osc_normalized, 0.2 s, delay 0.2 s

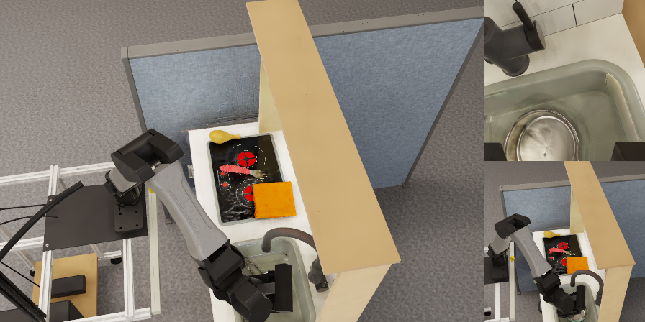R 295 -319 68, 64 4 -77, -19 -96 -20, 29. Camera 189 -686 1124, 9 58 -81, 99 -17 -1

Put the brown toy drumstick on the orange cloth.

[-0.093, 0.291, 0.085, -0.038, 0.006, -0.023, 0.23]
